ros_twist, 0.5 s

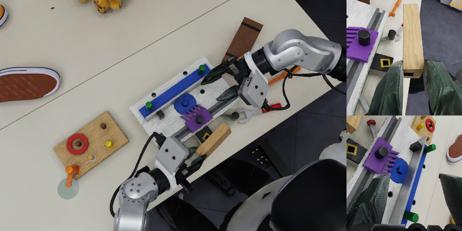R 279 -70 176, 21 77 -60, 72 29 63, 55. L 188 33 144, -3 -90 -42, -94 -11 31, 20. Camera 164 128 771, 20 -15 -97, -59 -81 1

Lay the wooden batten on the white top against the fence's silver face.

right_twist: {linear: {x: 0.013, y: -0.015, z: 0.017}, angular: {x: -0.11, y: -0.35, z: 0.12}}
right_gripper: {position: 0.056}
left_twist: {linear: {x: 0.107, y: -0.002, z: 0.014}, angular: {x: -0.15, y: 0.33, z: 0.19}}
left_gripper: {position: 0.000}
